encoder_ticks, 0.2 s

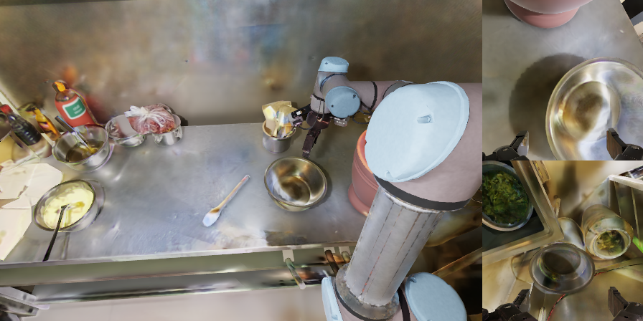R joints 45 -127 110 -95 -70 -42, 375 -286 487, 50 -1 -87, -2 100 -3, 87. L joints 108 -74 105 -112 -86 -63, 437 535 157, -17 2 -99, -97 15 17, 87. Camera -225 551 866, 59 22 -78, 33 -94 -2
2561,602,3304,962,1251,1575,87,3279,1203,3242,776,1070,1335,87

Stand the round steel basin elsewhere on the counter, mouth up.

2561,602,3304,962,1251,1575,87,3287,1215,3239,775,1069,1327,87
